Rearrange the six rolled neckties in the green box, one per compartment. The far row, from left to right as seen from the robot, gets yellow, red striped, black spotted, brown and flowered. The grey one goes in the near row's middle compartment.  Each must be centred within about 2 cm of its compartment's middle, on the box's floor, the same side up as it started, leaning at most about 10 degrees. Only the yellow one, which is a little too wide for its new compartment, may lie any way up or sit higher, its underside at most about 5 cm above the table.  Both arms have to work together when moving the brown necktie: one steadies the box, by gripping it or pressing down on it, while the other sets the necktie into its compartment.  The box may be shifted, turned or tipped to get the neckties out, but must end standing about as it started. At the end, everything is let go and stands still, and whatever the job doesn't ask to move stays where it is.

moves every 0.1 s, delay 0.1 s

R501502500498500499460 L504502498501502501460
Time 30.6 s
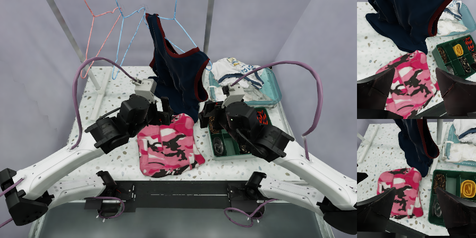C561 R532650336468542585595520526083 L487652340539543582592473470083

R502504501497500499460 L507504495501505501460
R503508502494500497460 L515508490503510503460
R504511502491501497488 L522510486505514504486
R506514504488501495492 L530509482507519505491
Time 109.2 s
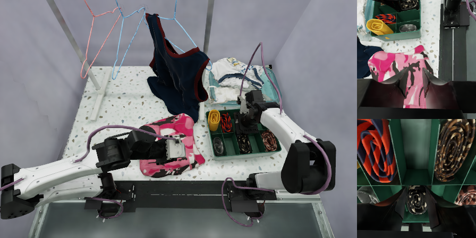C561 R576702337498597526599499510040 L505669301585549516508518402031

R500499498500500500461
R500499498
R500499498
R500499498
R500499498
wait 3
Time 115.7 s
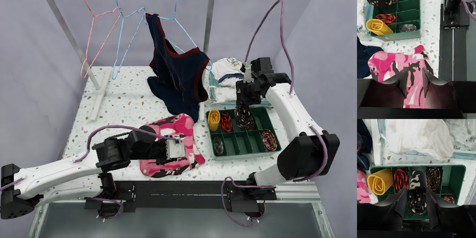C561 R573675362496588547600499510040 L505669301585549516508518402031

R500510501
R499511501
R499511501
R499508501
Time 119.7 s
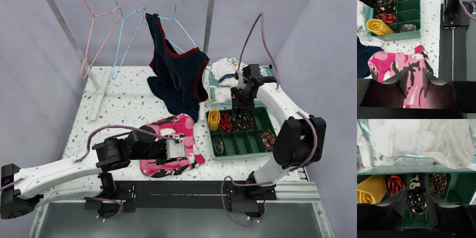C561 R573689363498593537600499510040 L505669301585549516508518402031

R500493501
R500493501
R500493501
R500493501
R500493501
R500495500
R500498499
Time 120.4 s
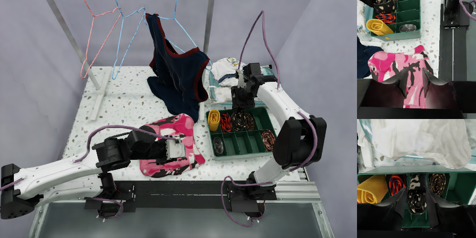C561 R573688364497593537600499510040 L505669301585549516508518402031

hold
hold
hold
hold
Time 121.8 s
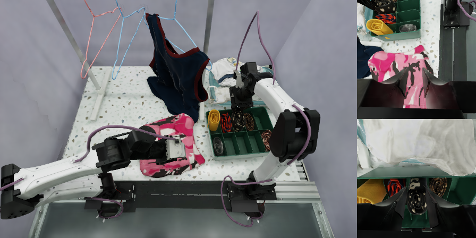C561 R573694365498596528600499510039 L505669301585549516508518402031

R500513501
R500510501
R500510502
R500511502
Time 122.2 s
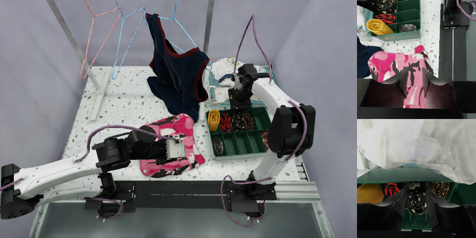C561 R573696365499597526599499510039 L505669301585549516508518402031

R500514502
R500516501499500500490
R500516501
R500513501
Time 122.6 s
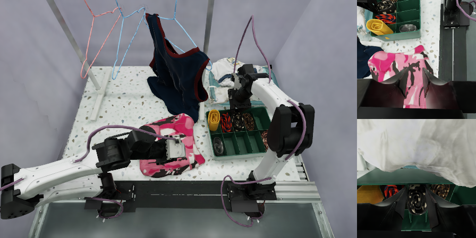C561 R573698365499597525599499510039 L505669301585549516508518402031

R500510500
R500508500
R500508500
R500508500
R500508500
R500508500
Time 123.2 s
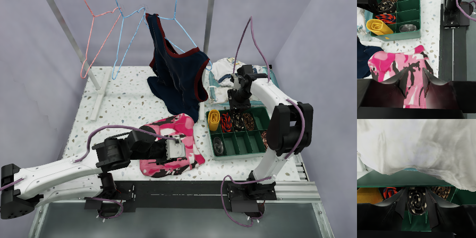C561 R573699365499597525599499510039 L505669301585549516508518402031

R500506500
R500504500
hold
hold
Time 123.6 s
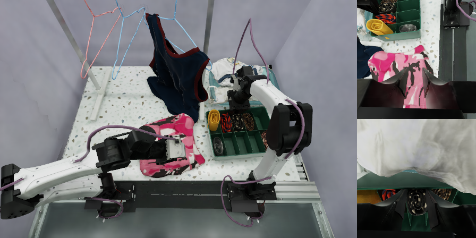C561 R573700365499597525599499511039 L505669301585549516508518402031

hold
R500501500500500501514
R500500500500500501507
R500499500500500501506
R499498500
R499498500
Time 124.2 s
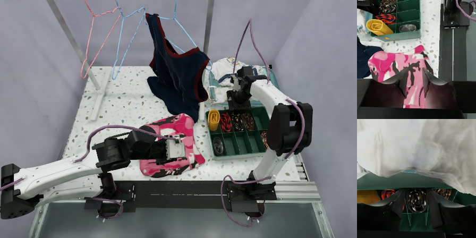C561 R573700365498597525599499510046 L505669301585549516508518402031

R499498500
R499498500
R499498500
hold
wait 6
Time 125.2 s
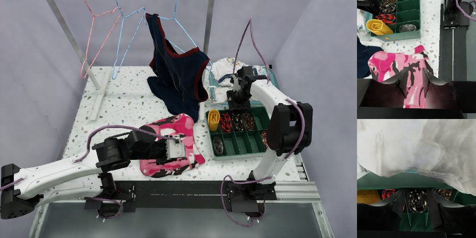C561 R573700365498597525599500511045 L505669301585549516508518402031

hold
hold
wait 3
R501493499
R501486499
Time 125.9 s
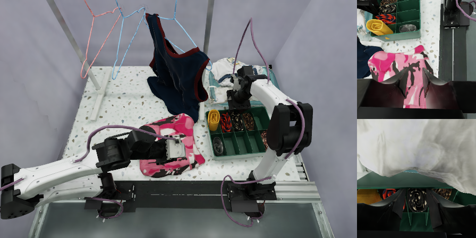C561 R572700366497597525599500511045 L505669301585549516508518402031

R501470498
R501459495
R492456482499500499489
R484457468499500499489
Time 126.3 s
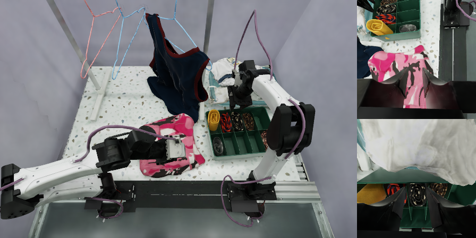C561 R572689367497596527599500510039 L505669301585549516508518402031

R477470455499501499492
R471479451
R474491452
R477501452498503498500
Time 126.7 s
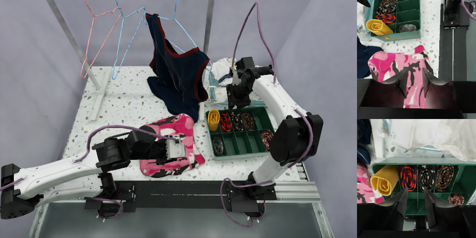C561 R562682355495596528599501513035 L505669301585549516508518402031

R478505455499503498500
R479504458500503498500
R478504459502503498500
R480504463503504498500
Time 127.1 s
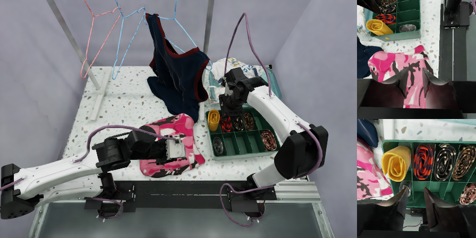C561 R554683344495596527599501514035 L505669301585549516508518402031

R483507466502505497500
R491506479502505498500
R496512488503505498500
R501517491503505498500
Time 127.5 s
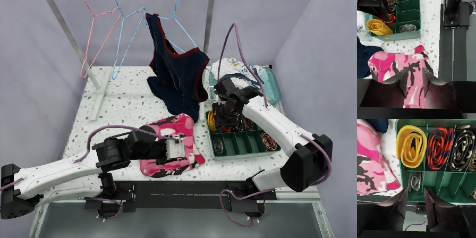C561 R548684336495596527599501513035 L505669301585549516508518402031

R501520492503504497500
R499516493503502498500
R499511497504502499500
R501510499504502499500
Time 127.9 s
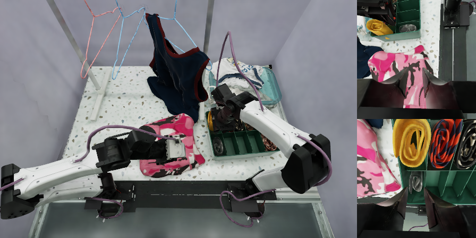C561 R547689334497597526599500512035 L505669301585549516508518402031

R503510500504502499500
R503511500504501498500
R504511500504501498500
R504511499503501498500
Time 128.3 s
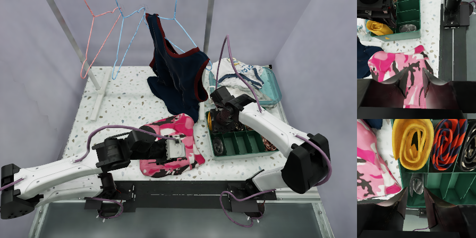C561 R547692334497596527599500511035 L505669301585549516508518402031

R504509499503501498500
R504506499503501498500
R504505499503501498500
R504504499502501498500
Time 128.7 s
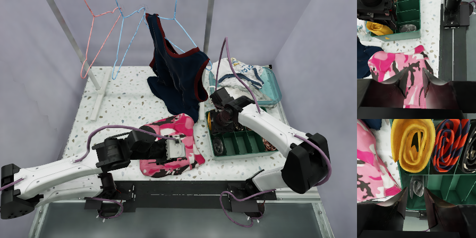C561 R547693334496596527599501511035 L505669301585549516508518402031

R505504498502501498500
R505504497502501498500
R505504498502501498500
R505504497502501498500
R505504497502501498500
R505504497502501498500
R505504497502501498500
R505503497502501498500
R504502498
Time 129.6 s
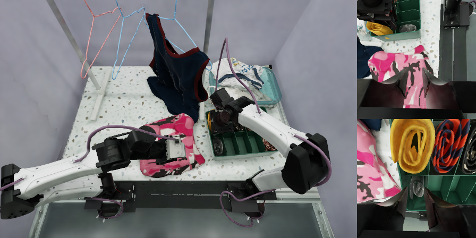C561 R547694333497596528599500510035 L505669301585549516508518402031

R502500500
hold
hold
hold
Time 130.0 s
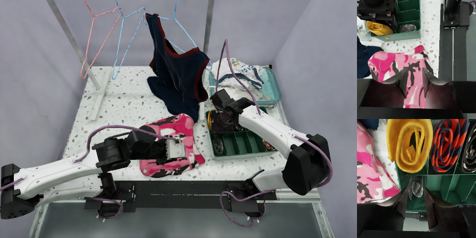C561 R548694334498596528600500510035 L505669301585549516508518402031

hold
R501506500
R500511500
R499517500
R498519501
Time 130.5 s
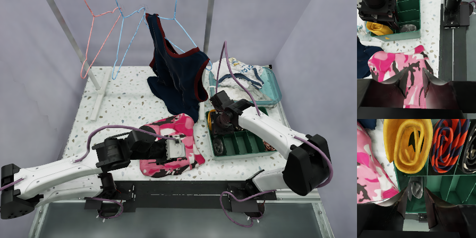C561 R548696333498596529599499510035 L505669301585549516508518402031

R497515503
R497514504
R497514504
R498516502
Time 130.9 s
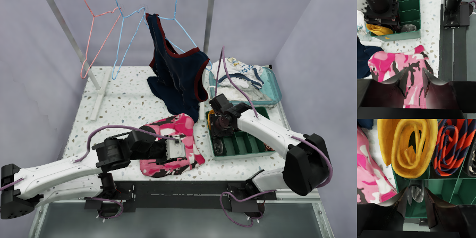C561 R547700333497595531600500510035 L505669301585549516508518402031

R499517500
R499516500
R499513500
R499513500
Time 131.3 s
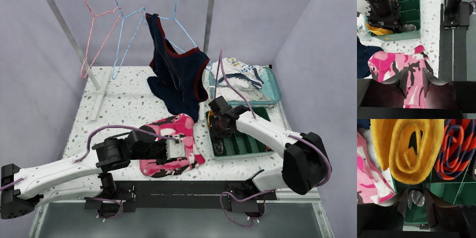C561 R547702333497595531600500510035 L505669301585549516508518402031

R500513500
R500513500
R500511499
R500508500
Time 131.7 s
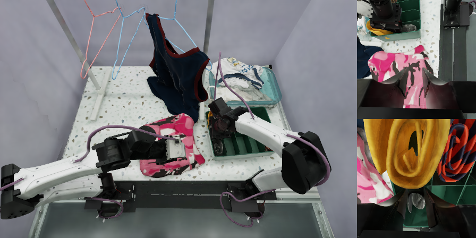C561 R547704333497595531600500510035 L505669301585549516508518402031

R500507500
R501506500
R501507499498499498500
R501507499498499498500
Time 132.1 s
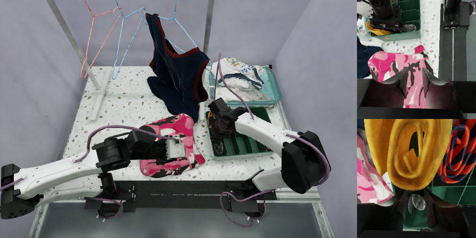C561 R547704333497595531599500510035 L505669301585549516508518402031

R501507499498499498500
R501507499497499498500
R501507499497499498500
R501507498497499498500
R501506499
R501505499
R501505499
R501505499
R501505499
R501505499
R501505499
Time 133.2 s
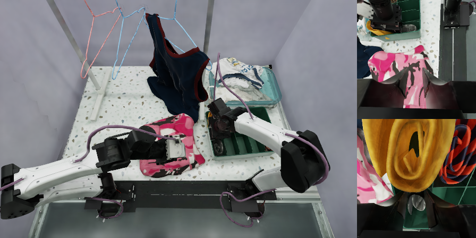C561 R547706333498595530599499510035 L505669301585549516508518402031

R501502499
R500500500
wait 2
R500500500500500500494
R500501500500500500494
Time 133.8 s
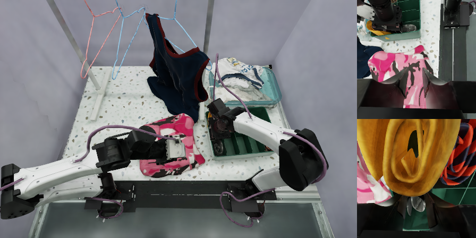C561 R547706333499596530599498510032 L505669301585549516508518402031

R500500500500500500488
R500500500500500500488
R500500500500500500488
R500500500500500500494
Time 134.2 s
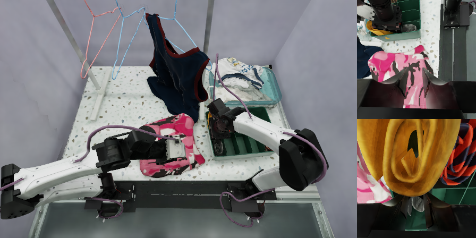C561 R547706333499596530599498510028 L505669301585549516508518402031

R500500500500500500494
R500500500500500500494
R500500500500500500504
R496484504502500501500
R491469508504500502500
R492464507503500502500
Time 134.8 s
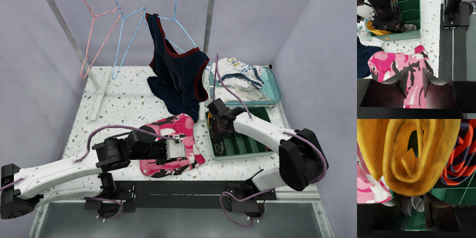C561 R547705333499596529599498510028 L505669301585549516508518402031

R493463505503500502500
R500465499
R504464493
R503458493
